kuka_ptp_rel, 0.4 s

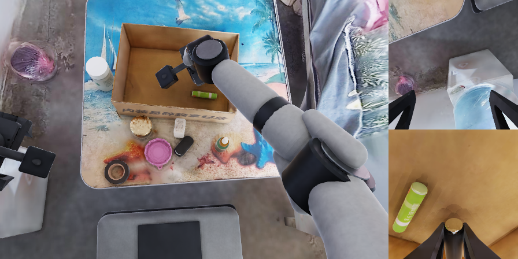R joints -42 10 -54 -53 -47 12 -69, 543 -116 31, 5 -14 -99, 93 37 0, 19. L joints -56 83 -75 -125 -15 15 -60, 327 266 176, 0 0 -100, -94 35 0, 80. Camera 222 -35 737, 24 -7 -97, -7 -100 5

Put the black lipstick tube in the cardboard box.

R: PTP_REL {A1 0.47, A2 -0.92, A3 0.84, A4 1.52, A5 -0.77, A6 -0.68, A7 0.64}
R: GRIP(32.0)
